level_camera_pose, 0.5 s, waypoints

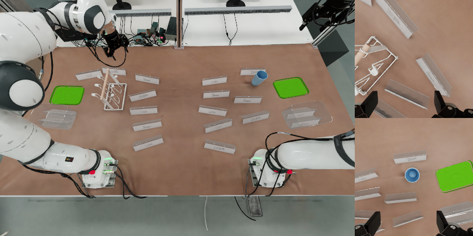R 613 460 607, 0 100 3, 99 0 -10, 88. L -355 659 661, 0 100 1, 74 0 67, 89. Camera 936, -1 94 35, 100 1 0
R653615402500600503599500490088 L411665415500600501574500567089

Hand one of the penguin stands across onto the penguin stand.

L436707423500600500523500597089
